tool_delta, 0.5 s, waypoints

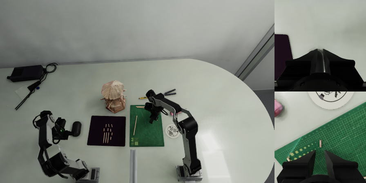R 103 981 449, 0 100 -1, -47 0 -88, 20. L -454 919 287, 0 100 -1, -100 0 0, 12. Camera 1015, -2 83 56, 100 2 0

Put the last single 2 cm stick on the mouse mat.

R512501507501500500499 L500500500500500500501
